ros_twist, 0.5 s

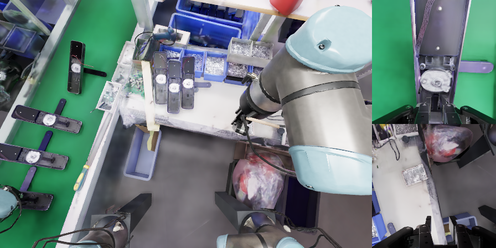R 410 -158 300, 0 0 -100, -91 42 0, 33. L 149 637 55, -1 -2 -100, 97 -23 0, 18. Camera 283 8 746, 24 -3 -97, -2 -100 2

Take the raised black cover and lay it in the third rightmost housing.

right_twist: {linear: {x: 0.000, y: 0.000, z: 0.000}, angular: {x: 0.00, y: 0.00, z: 0.00}}
right_gripper: {position: 0.033}
left_twist: {linear: {x: -0.010, y: -0.042, z: 0.094}, angular: {x: 0.00, y: 0.00, z: 0.00}}
left_gripper: {position: 0.018}
